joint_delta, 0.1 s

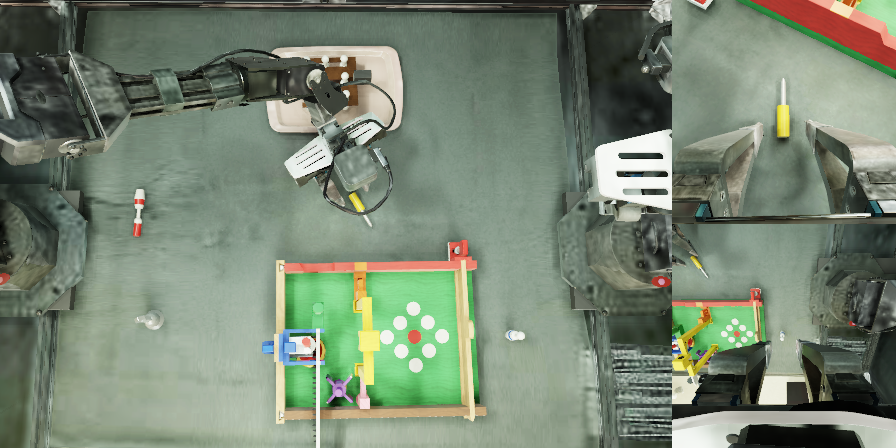R joints -1 -32 9 1 112 89, 0 -296 338, 0 1 -100, 0 -100 -1, 23. L joints 24 37 -7 -43 62 105, 90 -45 32, -52 -31 -79, -51 86 0, 36. Camera -116 -4 858, 18 -2 -98, 0 -100 2

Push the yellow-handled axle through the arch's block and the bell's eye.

R500500500500500500501 L498512501496491505499
